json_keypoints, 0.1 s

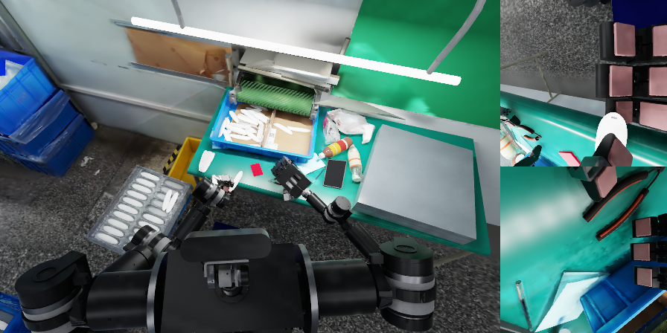R 570 -253 17, 21 71 -67, 98 -16 13, 71, tips -28 91 160, -14 164 189, -20 188 165, -17 207 137. L 556 21 -13, 91 -38 -18, 16 -7 98, 0, tips -12 -101 154, -29 -116 136, -27 -109 90, -27 -128 66. Camera -85 -36 1259, 52 -3 -86, -5 -100 0
{"right": {"points": [544.9, -338.4, 97.7, 525.0, -245.7, 11.1, 614.2, -260.3, 23.1], "thumb": [-27.6, 91.2, 160.1], "index": [-14.2, 164.1, 188.8], "middle": [-19.7, 187.9, 165.2], "ring": [-17.1, 207.1, 136.8]}, "left": {"points": [447.2, 66.7, 8.1, 557.8, 20.5, -3.3, 554.6, 21.8, -23.0], "thumb": [-11.7, -101.5, 154.3], "index": [-28.8, -115.7, 135.6], "middle": [-27.1, -109.1, 90.0], "ring": [-27.0, -127.9, 66.0]}}

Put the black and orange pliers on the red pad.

{"right": {"points": [543.4, -339.1, 98.8, 524.6, -246.7, 11.9, 612.9, -261.6, 23.9], "thumb": [-27.8, 91.0, 160.5], "index": [-14.7, 164.0, 188.8], "middle": [-20.0, 187.6, 164.9], "ring": [-17.4, 206.7, 136.5]}, "left": {"points": [447.2, 66.7, 8.3, 557.8, 20.3, -3.1, 554.5, 21.7, -22.7], "thumb": [-11.6, -101.5, 154.4], "index": [-28.8, -115.8, 135.7], "middle": [-26.5, -109.2, 90.0], "ring": [-26.5, -127.6, 65.6]}}
